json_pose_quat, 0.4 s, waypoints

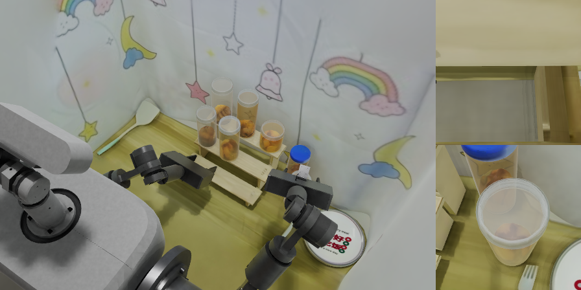R 524 -263 223, 70 13 -70, 18 -98 0, 87. L 498 69 58, 71 -3 -70, 4 100 0, 79. Camera -69 -349 1176, 49 31 -82, 52 -85 -1
{"right": {"position": [0.524, -0.263, 0.223], "rotation": [0.033, -0.919, -0.084, -0.383], "gripper": 0.087}, "left": {"position": [0.498, 0.069, 0.058], "rotation": [0.386, 0.020, 0.922, -0.009], "gripper": 0.079}}

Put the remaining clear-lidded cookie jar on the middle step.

{"right": {"position": [0.540, -0.263, 0.161], "rotation": [0.032, -0.920, -0.085, -0.381], "gripper": 0.089}, "left": {"position": [0.500, 0.069, 0.061], "rotation": [0.386, 0.018, 0.922, -0.006]}}
